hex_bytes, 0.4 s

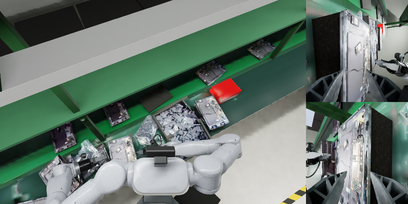R -103 1152 255, -84 54 7, 54 81 22, 34. L -333 1158 212, 81 42 41, 42 -90 11, 34. Camera 1292, -1 88 48, 100 1 0

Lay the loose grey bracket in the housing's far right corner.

9799D64A37E08AF9408F699DA6ABEAA1190FA06727
